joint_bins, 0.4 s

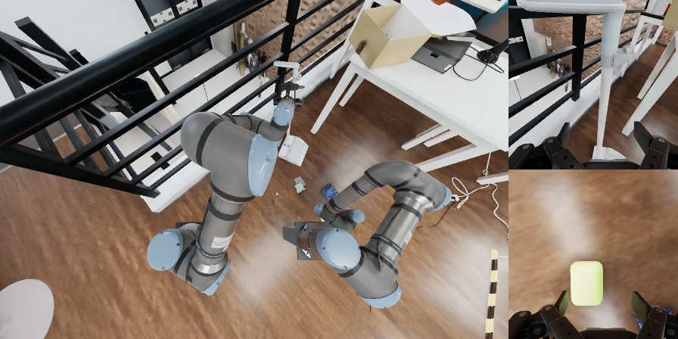R joints -135 -181 -125 37 90 -157, 108 -579 138, 0 0 -100, 93 37 0, 88. L joints -117 -137 -90 13 97 -16, 712 -204 672, 79 -27 -55, -22 -96 15, 88. Camera 78 -7 1322, 33 0 -94, -1 -100 0

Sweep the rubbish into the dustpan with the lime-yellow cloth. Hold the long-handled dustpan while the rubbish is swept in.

125 123 131 129 128 125 255 128 128 128 128 128 128 255
